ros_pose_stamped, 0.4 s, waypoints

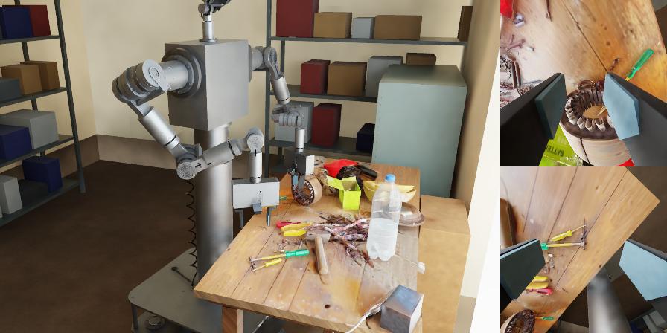R 327 -207 184, 0 0 -100, -76 -65 0, 82. L 250 310 126, 1 -2 -100, -89 45 -2, 37. Base. Camera 998 -1388 879, -47 81 -34, 86 50 0
right_pose: {position: {x: 0.3274, y: -0.2068, z: 0.1839}, orientation: {x: 0.908, y: -0.419, z: 0.002, w: 0.001}}
right_gripper: {position: 0.0820}
left_pose: {position: {x: 0.2504, y: 0.3104, z: 0.1256}, orientation: {x: -0.526, y: 0.851, z: -0.010, w: 0.000}}
left_gripper: {position: 0.0371}
base: {forward: 0.0000, left: 0.0000, turn_left: 0.000}

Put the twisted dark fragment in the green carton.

right_pose: {position: {x: 0.3274, y: -0.2071, z: 0.1842}, orientation: {x: 0.907, y: -0.421, z: 0.003, w: 0.005}}
left_pose: {position: {x: 0.1872, y: 0.3314, z: 0.0616}, orientation: {x: -0.330, y: 0.944, z: -0.002, w: 0.002}}
left_gripper: {position: 0.0374}
